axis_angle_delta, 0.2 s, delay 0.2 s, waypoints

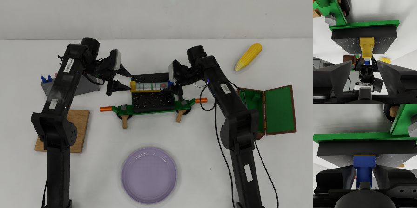R 487 -25 75, -1 81 -59, -100 -2 -2, 32. L 477 104 130, 1 -77 -64, 100 1 0, 53. Camera -18 -20 885, 47 2 -88, 1 -100 -2

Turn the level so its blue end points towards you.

right position: 0.0 0.0 0.5; rotation: 0.38 -0.05 -0.93 0.7; gripper: 0.0
left position: 0.0 0.0 0.0; rotation: 0.36 -0.92 0.17 0.5; gripper: 5.4
